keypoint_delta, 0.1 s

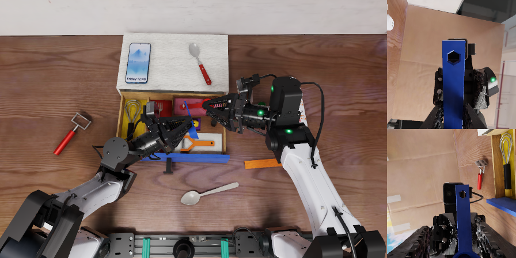R 45 607 262, -93 24 27, 22 97 -11, 37. L -11 629 235, 88 -12 47, -19 -97 12, 15. Camera 866, 1 95 32, 100 -1 0

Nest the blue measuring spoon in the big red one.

R500500500499495501501504500 L503492506501509500496479504
